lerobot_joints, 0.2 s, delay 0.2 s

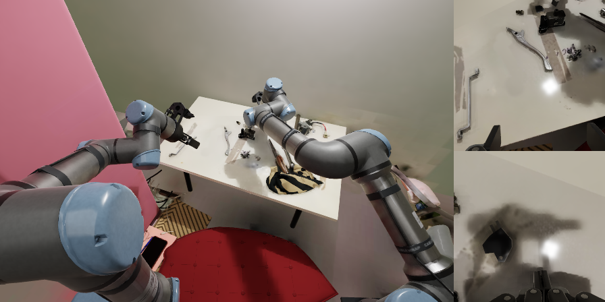R joints -64 -156 -38 -63 89 4, 891 -100 21, 20 9 -98, 37 -93 -1, 4. L joints -83 -92 -119 -33 68 37, 572 222 223, 45 -32 -84, -57 -82 0, 87. Camera -103 42 911, 67 3 -74, 3 -100 -2
{"right_j1.pos": -64.0, "right_j2.pos": -155.9, "right_j3.pos": -38.2, "right_j4.pos": -63.2, "right_j5.pos": 89.2, "right_j6.pos": 4.0, "right_grip.pos": 5, "left_j1.pos": -83.1, "left_j2.pos": -91.9, "left_j3.pos": -119.4, "left_j4.pos": -32.9, "left_j5.pos": 68.5, "left_j6.pos": 36.6, "left_grip.pos": 100}

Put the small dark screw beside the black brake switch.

{"right_j1.pos": -64.0, "right_j2.pos": -156.0, "right_j3.pos": -38.1, "right_j4.pos": -63.3, "right_j5.pos": 89.2, "right_j6.pos": 4.0, "right_grip.pos": 17, "left_j1.pos": -83.1, "left_j2.pos": -91.9, "left_j3.pos": -119.4, "left_j4.pos": -32.9, "left_j5.pos": 68.5, "left_j6.pos": 36.6, "left_grip.pos": 100}
